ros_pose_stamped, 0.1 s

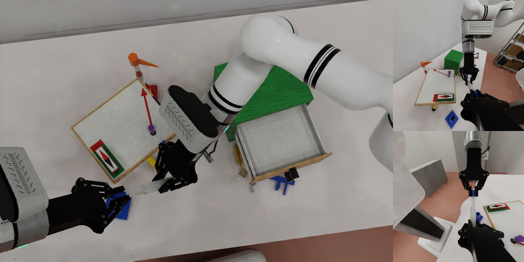R 282 51 213, -38 62 -69, 92 36 -17, 15. L 266 120 274, 15 -71 -69, -92 -36 18, 12. Camera 171 13 935, 25 -6 -97, -23 -97 0
right_pose: {position: {x: 0.2820, y: 0.0507, z: 0.2134}, orientation: {x: -0.545, y: -0.741, z: -0.149, w: 0.363}}
right_gripper: {position: 0.0146}
left_pose: {position: {x: 0.2662, y: 0.1201, z: 0.2738}, orientation: {x: 0.777, y: -0.490, z: 0.273, w: 0.285}}
left_gripper: {position: 0.0117}

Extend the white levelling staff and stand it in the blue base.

right_pose: {position: {x: 0.2829, y: 0.0424, z: 0.2053}, orientation: {x: -0.546, y: -0.742, z: -0.144, w: 0.360}}
right_gripper: {position: 0.0000}
left_pose: {position: {x: 0.2649, y: 0.1253, z: 0.2780}, orientation: {x: 0.778, y: -0.490, z: 0.272, w: 0.285}}
left_gripper: {position: 0.0000}
